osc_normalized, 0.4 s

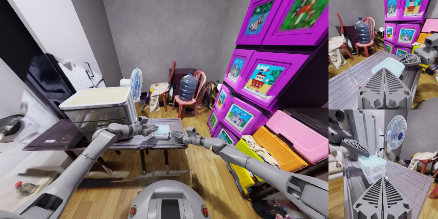R 565 -46 37, 58 74 -34, 79 -61 1, 0. L 570 87 100, 58 -63 -52, -74 -67 -1, 0. Base. Camera 46 27 658, 81 0 -58, 0 -100 -1

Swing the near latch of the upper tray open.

[-0.007, -0.019, -0.001, -0.005, 0.015, -0.003, 1.00, 0.000, 0.000, 0.000, 0.000, 0.000, 0.000, 1.00, 0.000, 0.000, 0.000]
